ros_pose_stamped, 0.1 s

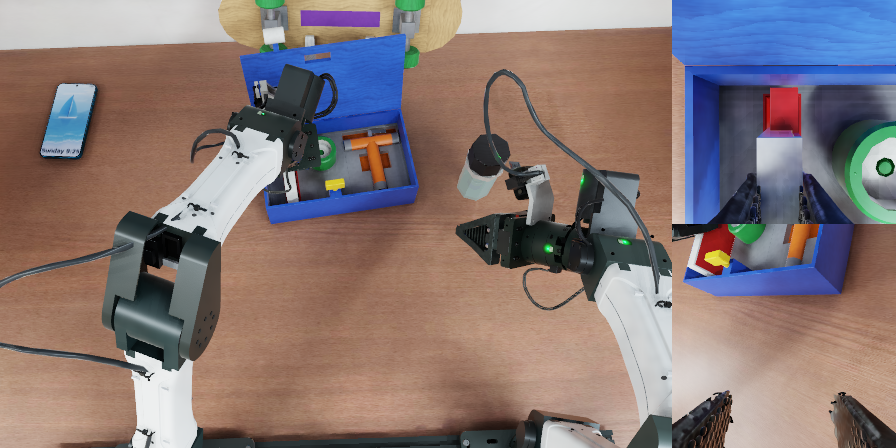R 303 -181 143, 45 64 -62, 28 -76 -58, 47. L 473 98 79, 43 5 -90, 11 -99 0, 18. Camera 23 20 891, 37 0 -93, -3 -100 -1
right_pose: {position: {x: 0.3028, y: -0.1805, z: 0.1429}, orientation: {x: -0.899, y: -0.056, z: -0.269, w: 0.340}}
right_gripper: {position: 0.0475}
left_pose: {position: {x: 0.4729, y: 0.0976, z: 0.0794}, orientation: {x: -0.974, y: -0.056, z: -0.219, w: 0.015}}
left_gripper: {position: 0.0179}

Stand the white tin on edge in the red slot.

right_pose: {position: {x: 0.3028, y: -0.1805, z: 0.1430}, orientation: {x: -0.900, y: -0.056, z: -0.269, w: 0.339}}
right_gripper: {position: 0.0470}
left_pose: {position: {x: 0.4680, y: 0.0958, z: 0.0728}, orientation: {x: -0.974, y: -0.055, z: -0.219, w: 0.014}}
left_gripper: {position: 0.0000}
